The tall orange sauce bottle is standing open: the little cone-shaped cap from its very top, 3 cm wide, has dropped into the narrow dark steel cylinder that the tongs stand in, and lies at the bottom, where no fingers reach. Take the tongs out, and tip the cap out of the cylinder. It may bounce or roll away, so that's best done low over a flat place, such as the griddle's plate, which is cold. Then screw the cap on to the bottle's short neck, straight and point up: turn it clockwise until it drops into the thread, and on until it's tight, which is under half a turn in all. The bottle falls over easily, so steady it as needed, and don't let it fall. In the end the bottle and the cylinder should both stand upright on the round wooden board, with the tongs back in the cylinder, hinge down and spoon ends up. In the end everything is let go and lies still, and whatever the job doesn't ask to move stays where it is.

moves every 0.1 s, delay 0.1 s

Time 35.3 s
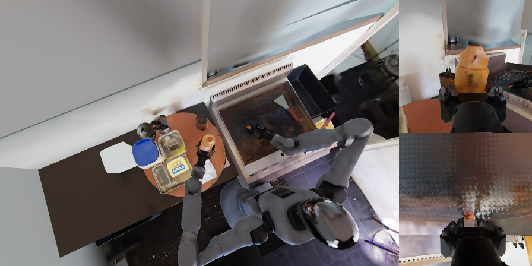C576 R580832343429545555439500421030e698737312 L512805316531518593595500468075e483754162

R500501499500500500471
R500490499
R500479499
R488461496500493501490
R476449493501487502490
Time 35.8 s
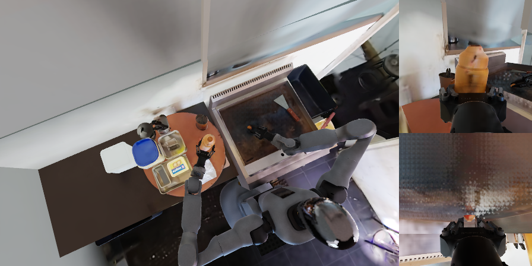C576 R581829342430547553440500420030e700734310 L512805316531518593595500468075e483754162

R463444491502479503490e516481483
R453449486502472502490e505485490
R451449490503471502490
R451449490503470502490
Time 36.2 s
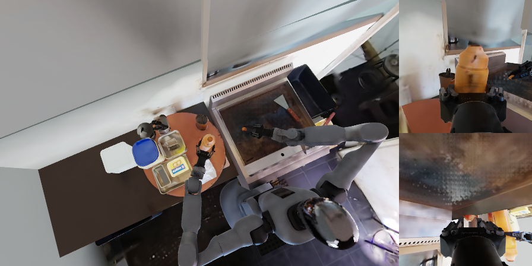C576 R566812334415547525470498404030e703727305 L512805316531518593595500468075e483754162

R451450489502470502490
R450451490503471502490
R449453489503470502490
R449454489502470502490
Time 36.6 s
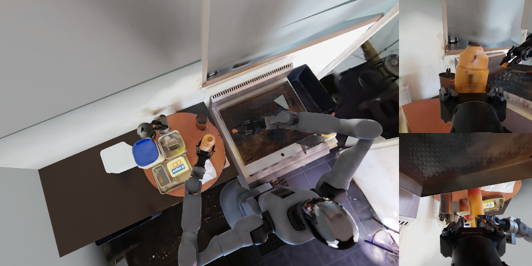C576 R547795325412546485516498401030e689722308 L512805316531518593595500468075e483754162

R449454490502471502490
R448453489502471502490
R450458488502473502490
R452464489502475503490
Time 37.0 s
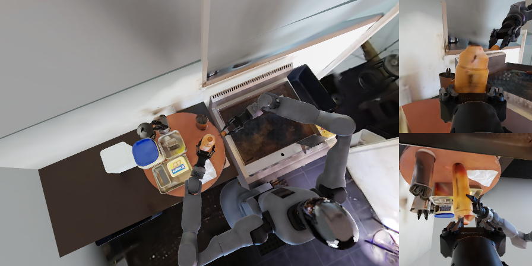C576 R528779316428545448557497418030e661724313 L512805316531518593595500468075e483754162

R461481488502483502490
R467495487502491502490
R478500487501494502490e473520499
R484500489501494502490e481523501
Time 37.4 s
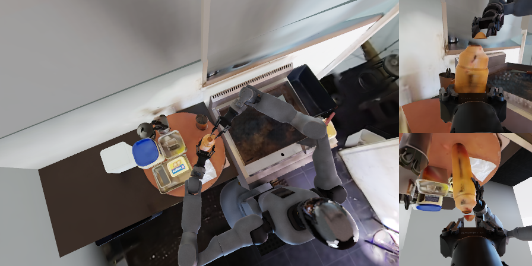C576 R514774310441545434574499433030e636731312 L512805316531518593595500468075e483754162

R491497494500497502490
R495496498
R499496500
R500496500
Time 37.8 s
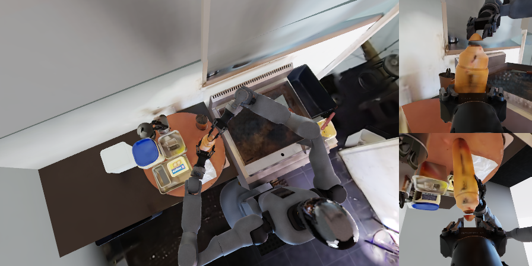C576 R511774308442545431576499435030e632737313 L512805316531518593595500468075e483754162

R500496499
R500496499
R500496499
R499496500
R499496500
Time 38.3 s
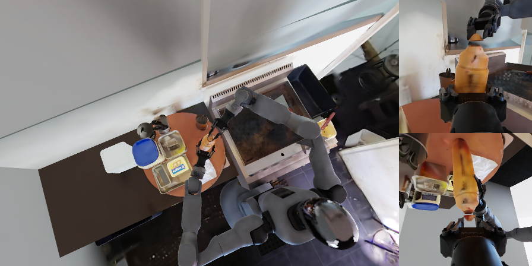C576 R511774308442545431576499435030e632737313 L512805316531518593595500468075e483754162

R499496500
R500496499
R500496499
R499496499
R499496499
R500496499
R500496499
R499496499
R499496500
R500496500
R500496499
R500496499
R499496500
R499496500
R500496500
R500496499
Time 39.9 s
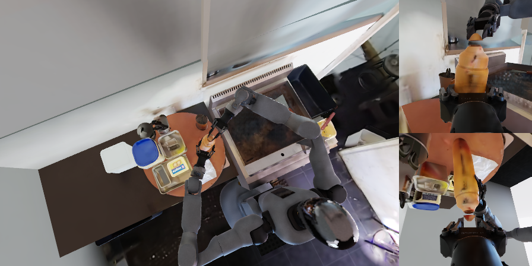C576 R511774308442545432576499435030e632737313 L512805316531518593595500468075e483754162

R500496499
R498499498501499500508
R497501497
R497503497
R497505497
R498505498
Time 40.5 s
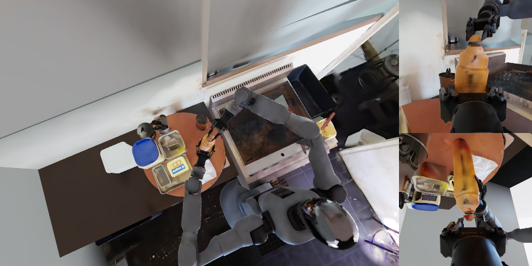C576 R510775308443545432576500436030e632738313 L512805316531518593595500468075e483754162

R499504498
R499503499
R499504499e502508504
R499504499e503509504
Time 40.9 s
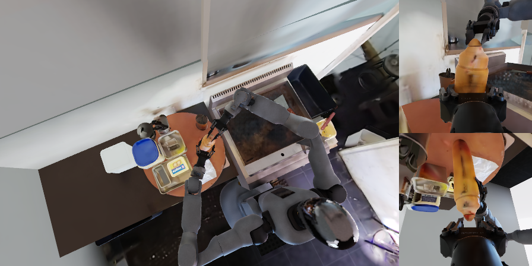C576 R510777308443545432577500436030e632739314 L512805316531518593595500468075e483754162

R499503498
R499503499
R499503499
R499503499
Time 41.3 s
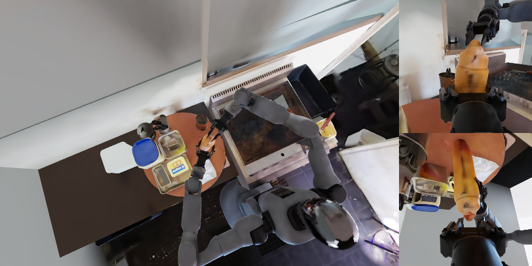C576 R510778308442545431577500436030e633741315 L512805316531518593595500468075e483754162

R499503499
R499503499
R499503499
R499503499
R500502499
R500502499
R500503499
R500503499
R500502499
R500502499
R501502498500502500500
R503502496500504500500
R504502495501509500500
R505503493501513499500
R505503493500516499500
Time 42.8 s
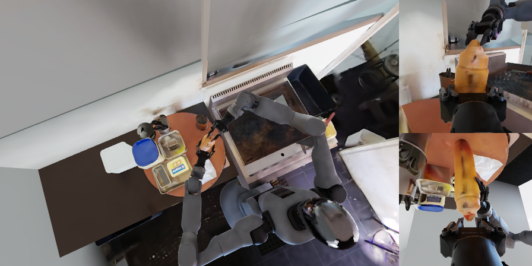C576 R510778308434544439569501427030e642738317 L512805316531518593595500469075e483754162

R504502493499517499500e542493506
R504502492499518499500e538496504
R503502492500518499500
R503502491500518499500
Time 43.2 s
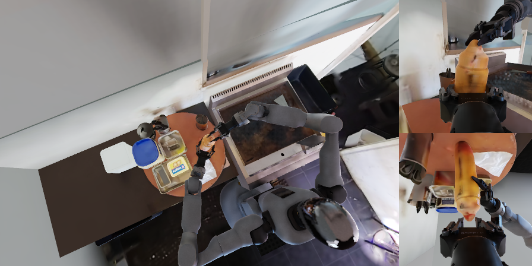C576 R509778309420544460545501411030e657735318 L512805316531518593595500469075e483754162

R502502491500518499500
R502502491500518499500
R502502491500518499500
R501502493499516499500
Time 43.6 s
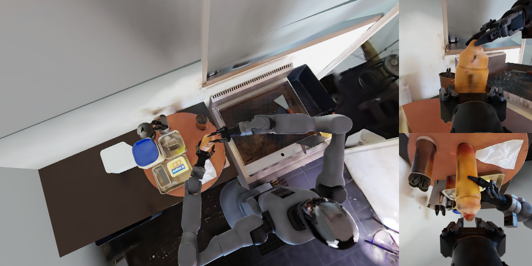C576 R509778310411544486516501401030e665732318 L512805316531518593595500469075e483754162

R501502495499513499500
R501502496500508499500
R501502497500505500500
R501502497
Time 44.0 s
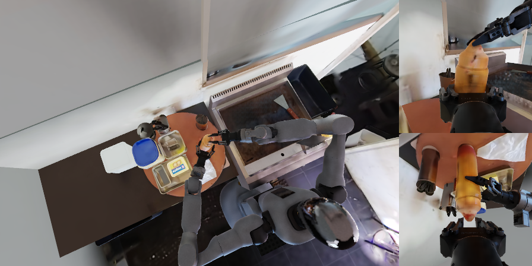C576 R509778310410544502498501400030e665731317 L512805316531518593595500469075e483754162

R501502497
R501502497
R501502497
R501502497
R501502497
R501502497
R501502497
R500501497
R500501498
R500501498
R500501498
R500501498
R500501496500501499490
R500501494500504499490
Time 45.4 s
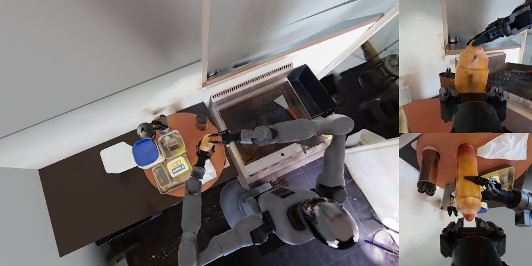C576 R509778310410544504495500400030e665731317 L512805316531518593595500468075e483754162

R499501493500508499490 L500499500500499500490
R499501491500512500490 L500499500500498500490
R498501491500515500490 L500499500501497500490
R498502491500517500490 L500499500501496500490
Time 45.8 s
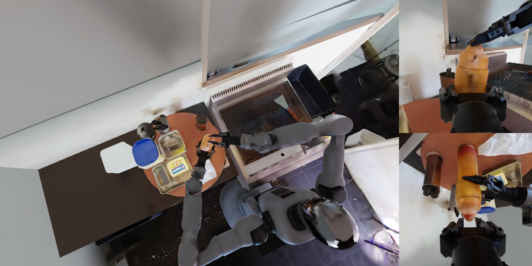C576 R509778311412544519478500402030e661729316 L512805316529518594595500470075e483753162

R497501491500517499490 L500500500500496500490
R497501491500517499490 L501499500500497500490
R497501492500517500490 L500499500500497500490
R496501492500518500490e458501490 L500499500501496500490
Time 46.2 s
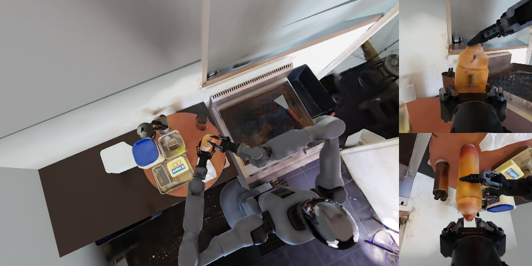C576 R509778311422544544451500413030e649726313 L512805316524518595597501475075e483751162

R497501494500516500490e462504490 L499499500501497499490
R497501495499513500490 L499499500500498499490
R499502498498509500490
R500502500499505500490 L498499501500498500490
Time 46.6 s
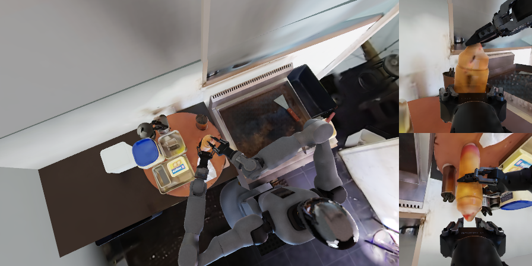C576 R510778311434544560433501426030e636726310 L512805316521518596598500478075e483751162

L498499501
R500502499e497507502
R500502499e497507503 L498499500
R499502499 L498499500
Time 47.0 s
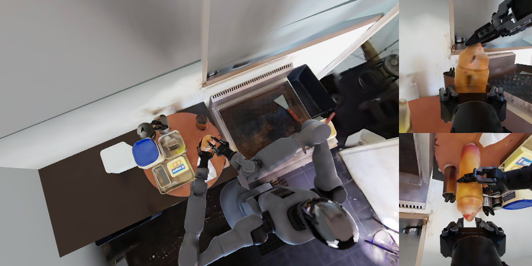C576 R510778311435544562431501428030e634727309 L512805316520518596598500479075e483751162

R499502499
R499502499
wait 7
R500502499499501500540 L499500501500500500527
R500502499499501500540 L499500501500500500527
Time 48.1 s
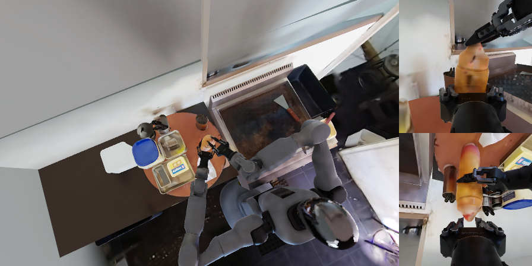C576 R510778311436544562431501428034e634728310 L511805316520518596598500480076e483750162

R499502498499500500532e499498498 L499500500500500500523
R499501500500500500513e500495498 L499499500501500501508
hold
Re500495498
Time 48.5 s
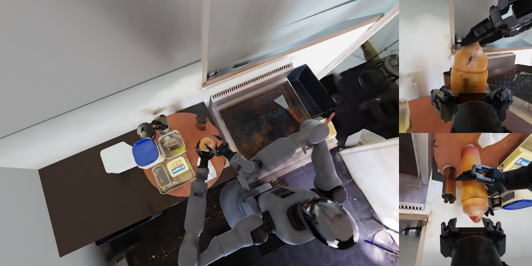C576 R510778311435544562431500428069e633729310 L512805316520518596598500480101e483751162

Re501495498
Re501495498
R502494499e503489496
R504488497e505483494
R515475487 L498498495
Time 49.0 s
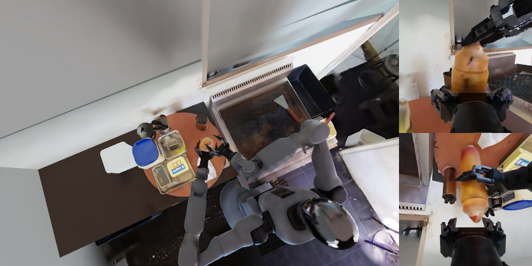C576 R510778310436545562431500428069e634727309 L512805316520518596598500480101e483749162

R525464477 L497497489
R529459471e523461484 L496497475
R530462469e525455478 L495494465
R522469478 L493491457
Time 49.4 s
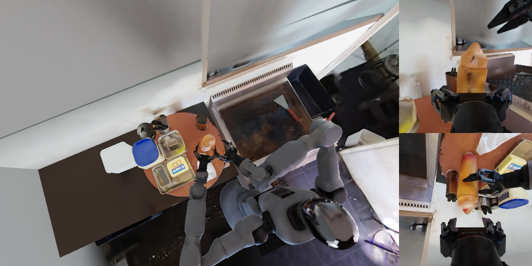C576 R521768300437547562430500428069e639717305 L509803309520517597598501480101e487738161

R514478487 L493488453
R506488496e512477484 L494489463
R501491499e511475481 L496492474e520489478
R500491504 L499495487e510502481
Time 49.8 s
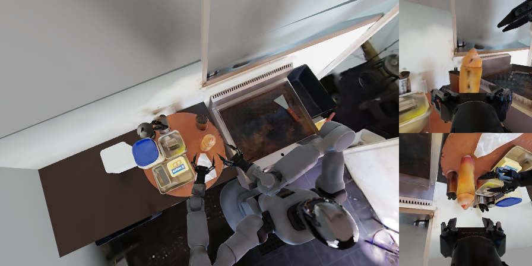C576 R526763295436546561431500428069e644707300 L506799293520518596598501480101e497719157

R500494502 L499497496
R499495501
R499495501
R499495501
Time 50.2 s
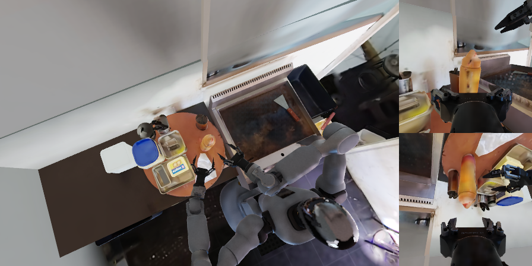C576 R526762295436545562431501428069e645705297 L506798291520518596598501480101e499720153

R499495501
R499495501
R499496501
R499497501
R500497501
R500498501
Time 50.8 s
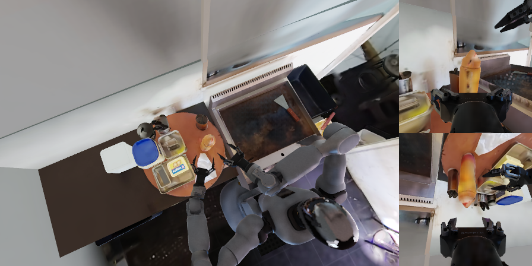C576 R526761295436545562431500428069e645704297 L506797291520518596598501480101e499720153

hold
hold
hold
hold
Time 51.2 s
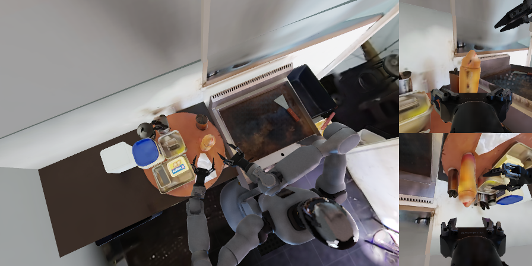C576 R526761295436545562431500428069e646704297 L506797291520518596598501480101e499720153

hold
hold
hold
hold
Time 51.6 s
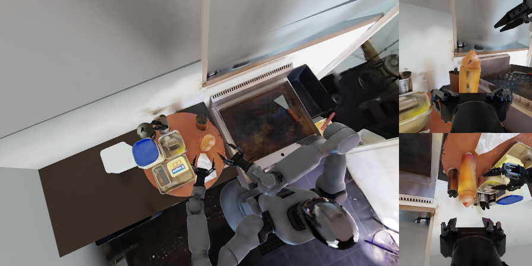C576 R526761296436545562431500428069e646704297 L506797291520518596598501480101e499720153

hold
hold
hold
hold
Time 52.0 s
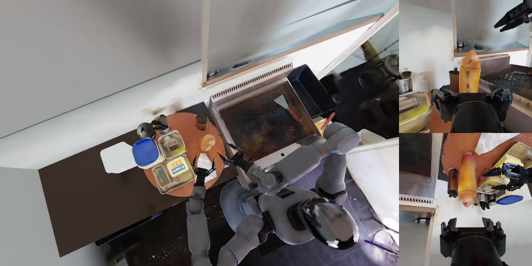C576 R526761296436545562431500428069e646704297 L506797291520518596598501480101e499720153

done
